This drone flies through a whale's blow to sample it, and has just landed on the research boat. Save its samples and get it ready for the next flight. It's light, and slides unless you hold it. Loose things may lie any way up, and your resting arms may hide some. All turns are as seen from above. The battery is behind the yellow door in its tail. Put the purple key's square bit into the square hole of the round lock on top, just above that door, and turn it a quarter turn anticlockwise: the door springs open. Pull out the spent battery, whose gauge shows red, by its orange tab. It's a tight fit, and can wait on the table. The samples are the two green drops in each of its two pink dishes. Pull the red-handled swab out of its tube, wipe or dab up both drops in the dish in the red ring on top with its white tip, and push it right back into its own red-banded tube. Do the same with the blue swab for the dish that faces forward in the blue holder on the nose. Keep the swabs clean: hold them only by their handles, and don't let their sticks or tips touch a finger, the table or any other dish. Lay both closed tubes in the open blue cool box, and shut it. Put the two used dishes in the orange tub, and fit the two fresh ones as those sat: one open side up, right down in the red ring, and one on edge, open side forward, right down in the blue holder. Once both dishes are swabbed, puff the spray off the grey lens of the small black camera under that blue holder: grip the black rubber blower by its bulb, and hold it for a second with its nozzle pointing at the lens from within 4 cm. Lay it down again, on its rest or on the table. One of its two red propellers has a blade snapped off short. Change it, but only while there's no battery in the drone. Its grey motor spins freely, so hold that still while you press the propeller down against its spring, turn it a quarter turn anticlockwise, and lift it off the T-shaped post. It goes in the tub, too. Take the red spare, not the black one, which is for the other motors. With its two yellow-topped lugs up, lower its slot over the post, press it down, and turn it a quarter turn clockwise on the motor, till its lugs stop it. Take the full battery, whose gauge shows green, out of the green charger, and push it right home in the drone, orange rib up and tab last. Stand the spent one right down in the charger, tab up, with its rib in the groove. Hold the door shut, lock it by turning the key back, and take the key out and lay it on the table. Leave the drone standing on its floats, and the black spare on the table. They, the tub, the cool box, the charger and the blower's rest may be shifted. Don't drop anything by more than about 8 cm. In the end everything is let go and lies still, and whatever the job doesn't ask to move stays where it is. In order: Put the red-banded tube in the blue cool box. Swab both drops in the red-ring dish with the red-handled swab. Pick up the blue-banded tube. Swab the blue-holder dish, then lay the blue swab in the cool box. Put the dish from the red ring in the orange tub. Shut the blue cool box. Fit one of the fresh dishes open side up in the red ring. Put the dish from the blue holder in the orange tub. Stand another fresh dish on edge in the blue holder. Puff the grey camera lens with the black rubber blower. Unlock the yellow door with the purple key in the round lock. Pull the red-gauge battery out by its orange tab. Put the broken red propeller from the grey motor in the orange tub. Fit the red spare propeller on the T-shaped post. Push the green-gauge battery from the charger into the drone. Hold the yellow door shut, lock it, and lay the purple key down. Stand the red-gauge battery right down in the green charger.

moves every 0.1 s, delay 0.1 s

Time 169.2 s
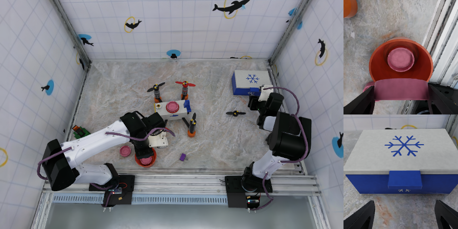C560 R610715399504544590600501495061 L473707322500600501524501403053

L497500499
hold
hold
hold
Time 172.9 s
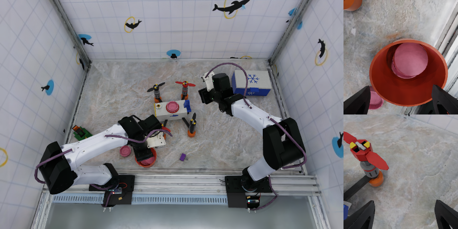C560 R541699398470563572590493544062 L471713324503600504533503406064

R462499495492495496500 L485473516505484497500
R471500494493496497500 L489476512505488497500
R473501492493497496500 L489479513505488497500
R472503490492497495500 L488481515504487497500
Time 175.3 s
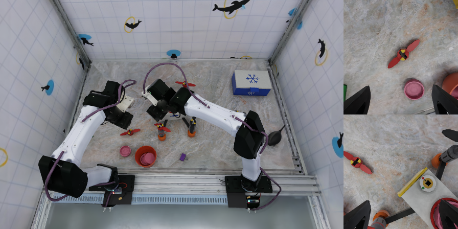C560 R482692365458582537558493581070 L446695354503597525591508459064

R479515466494494493500 L487481532510484495500
R484513472495496494500 L491482526509488496500
R485515472495496494500 L490481527509488495500
R484517473495496493500 L489481528509487495500
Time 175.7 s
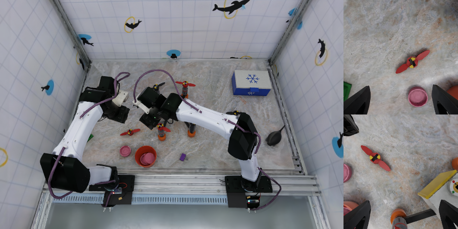C560 R474694357458585532552494585070 L442693360501596528595507471064

R479519469495495493500 L485479532510484495500
R485518474495496493500 L491482527509488495500
R486520473495496493500 L491481527510488495500
R486521474495496493500 L489480529510487495500
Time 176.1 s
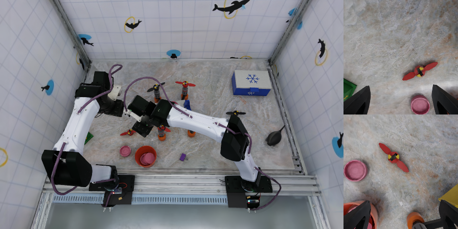C560 R466698349459587527545494589070 L437691366499595532599506484064

R480524470494495493500 L485478533511484495500
R487522473495496493500 L490480528510488495500
R487526473494495492500 L496484520508492496500
R488528474494495492500 L500486514507496497500
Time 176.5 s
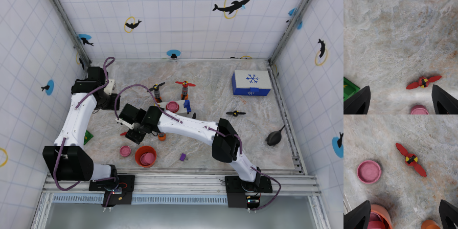C560 R460702343460589523541495591070 L433689371498594535600504495064

R483530474494494492500 L502487513507497498500
R489528474494494492500 L502487512507498498500
R493528477493494492500 L502487512507498498500
R497526483493494492500 L502489510506499498500
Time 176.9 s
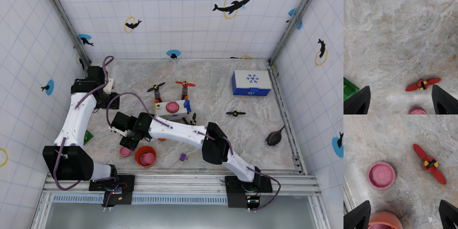C560 R453710337462591518535495594070 L433688372498593537600503498064

R497524487494494493500 L502492507504500499500
R499525487494494493500 L502496504
R501523486494494493500 L501498501
R501519486495494493500
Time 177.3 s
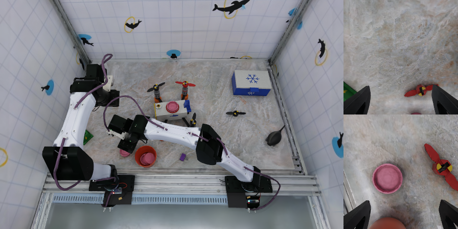C560 R450715336464592515532498595070 L433686374498591541600503499064

R501517486495494494500
R502517486496495494500
R503518486495495493500
R503519486496495493500
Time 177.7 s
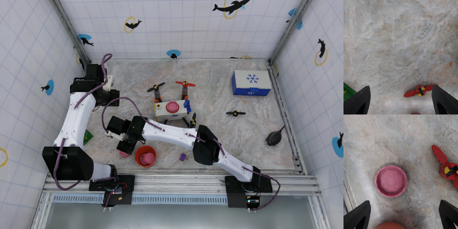C560 R448717335464593513530498595070 L433686374498591541600502499064

R504516487496495494500
R507514488496496494500
R507512489496496494500
R507512490496497494500
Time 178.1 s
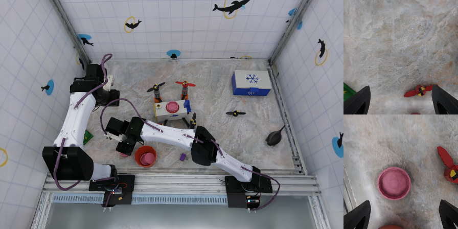C560 R448718334465593512528499596070 L433686374498591541600502499064

R507512490496497494500
R508512490497497494500
R507510492497498495500
R505507494498498497500
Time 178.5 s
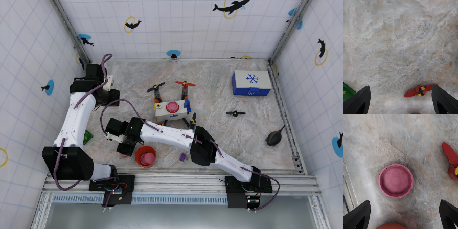C560 R448719333467594509527500596070 L433686374498591541600502499064

R503504496
R501502499
hold
hold
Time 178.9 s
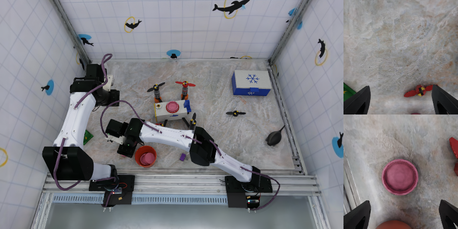C560 R449721332469595508525501597070 L433686374498591541600502499064

hold
hold
hold
hold
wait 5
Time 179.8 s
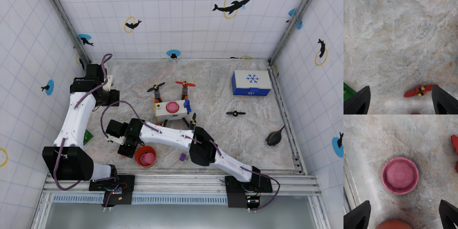C560 R450721332469595507525501597070 L433686374498591541600502499064

R491509500
R485517500501499502500
R481522500502499503500
R481520501502499504500
R481512503502500505500
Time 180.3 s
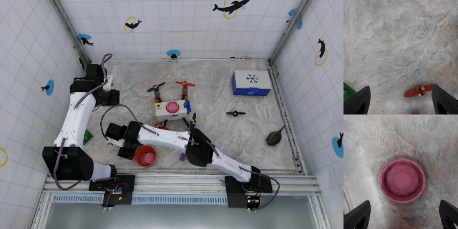C560 R448728331471596506525501597070 L433686374498591541600502499064

R483508505502500505500
R485506505502500504500
R485503505502500505500
R485497505502500505500
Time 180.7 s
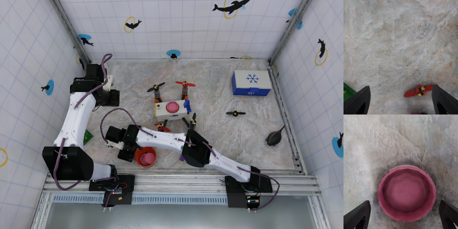C560 R447734331472596506524501597070 L433686374498591541600502499064

R487497505502500505500
R488499505502500504500
R491502504502500503500
R492503504
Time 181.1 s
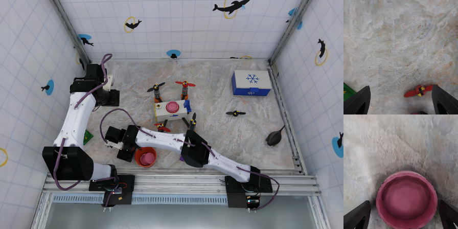C560 R446735331471596506524501597070 L433686374498591541600502499064

R492501504501500503500
R493501504
R494502503
R493501503
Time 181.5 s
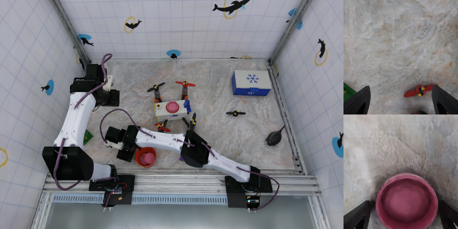C560 R445735331470595507524501597070 L433686374498591541600502499064

R494501503
R494501503
R496501503
R497501502
R499501502
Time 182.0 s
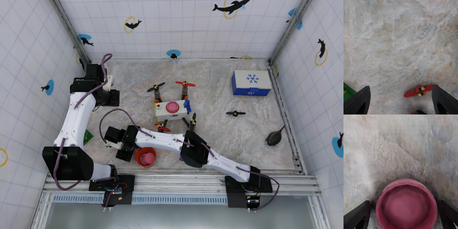C560 R443735332468595507524501597070 L433686374498591541600502499064

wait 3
R503502501501500498500
R505503502502500498500
R506503502502500497500
R506503502502500497500
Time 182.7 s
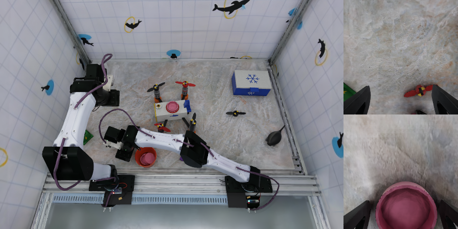C560 R443735332468594507523500597070 L433686374498591541600502499064

R506503501
R506503502
R506503502
R506503502
R506503502
R506502501
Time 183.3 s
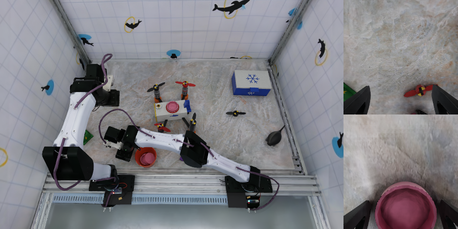C560 R443735332468595508523500597070 L433686374498591541600502499064

R506502501
R506503501
R505502501
R505502501
R505502501
R504502501
R504502501
R504502501
R504502501
R504502501
R504502501
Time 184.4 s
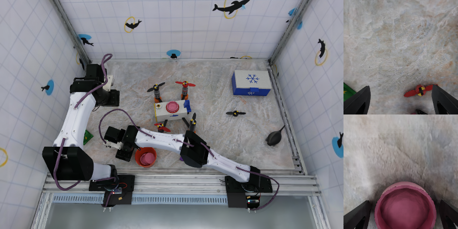C560 R443735332468594508523500597070 L433686374498591541600502499064

R504502501
R504502501
R504502501
R504502501
R504502501500501498460
R504502501500501498460
R504502502500501498460
R504502501500501498460
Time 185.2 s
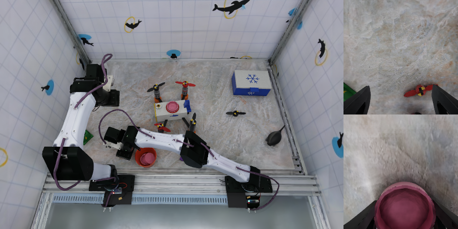C560 R443735332468594508523499597053 L433686374498591541600502499064

R504502500500501498460
R504502500
R504502501
R504502501
R504502500
R503502500
R503502500
R503502500
R503502500
R504502501
R504502501
R503502500
R503502500
R503502500
R503489501
R503477500
R504461500497505503490
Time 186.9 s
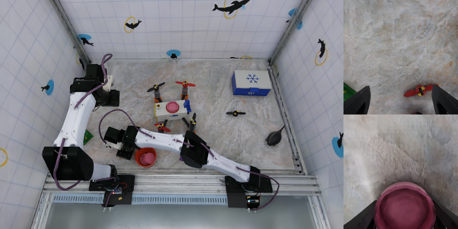C560 R444735332471595509523498597053 L433686374498591541600502499064

R502445498494510509490
R506432498491516513490
R508414499489521518490
R499420501491516519490
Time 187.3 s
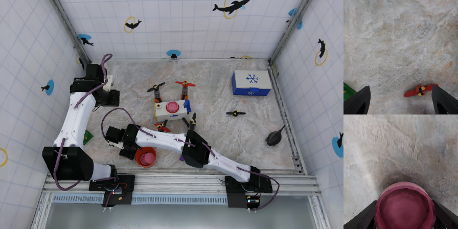C560 R452730332478597509535500594053 L433686374498591541600502499064

R501419501490517520490
R506425498487519519490
R517429496483521517490
R519424497482522518490
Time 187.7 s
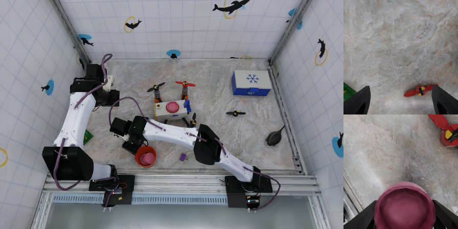C560 R459717333474596507552507585053 L433686374498591541600502499064

R519424499481522518490
R519428499480522516490
R516437500478521515490
R515444500477520514490
